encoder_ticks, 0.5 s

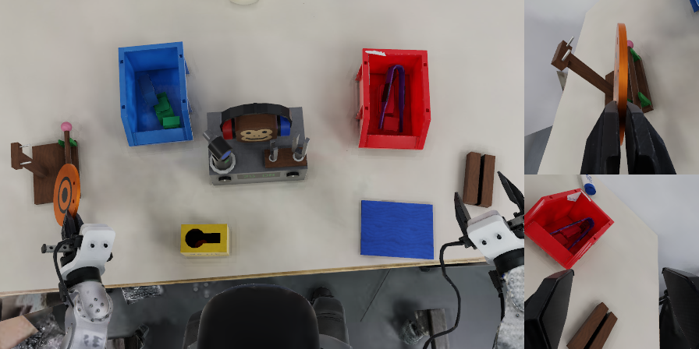R joints 23 -53 -47 -17 27 4 38, 259 -329 182, 95 17 -26, 30 -74 60, 62. L joints 26 48 19 -45 -19 37 21, 244 307 102, 90 34 -28, 8 -75 -65, 5. Camera 89 -1 922, 26 0 -97, -2 -100 0
2307,1445,1509,1853,2356,2096,2478,62,2344,2599,2261,1538,1829,2468,2288,5

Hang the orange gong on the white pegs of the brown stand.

2307,1445,1509,1853,2356,2096,2478,63,2220,2654,2382,1655,1603,2512,2185,0
